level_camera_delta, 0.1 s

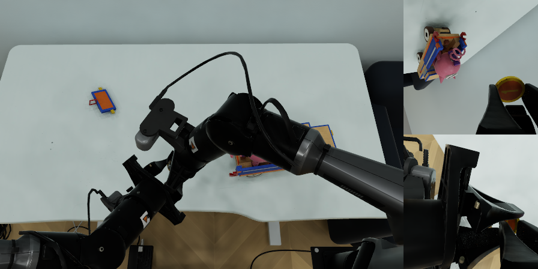R -42 559 186, -38 92 5, 46 15 87, 14. L -51 586 183, 41 55 72, -63 -41 66, 33. Camera 854, 1 92 40, 100 -1 0

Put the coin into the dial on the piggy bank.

R512497503491503510499 L489510502498496503467
